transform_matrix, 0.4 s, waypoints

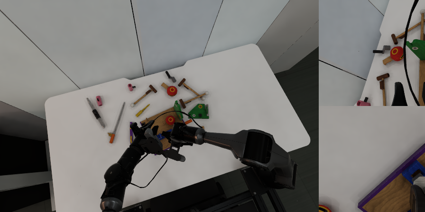R 259 11 66, -1 0 -100, 63 78 0, 18. L 329 96 253, 59 -68 -44, -76 -28 -59, 22. Camera 197 119 916, 29 -10 -95, -33 -94 0
right matrix: -0.778 0.628 -0.013 0.259 0.628 0.778 0.005 0.011 0.013 -0.005 -1.000 0.066; gripper: 0.018
left matrix: -0.274 -0.758 0.592 0.329 -0.679 -0.283 -0.677 0.096 0.681 -0.587 -0.437 0.253; gripper: 0.022

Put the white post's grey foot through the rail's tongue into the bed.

right matrix: -0.780 0.625 0.001 0.261 0.625 0.780 0.006 0.013 0.002 0.005 -1.000 0.062; gripper: 0.000
left gripper: 0.023
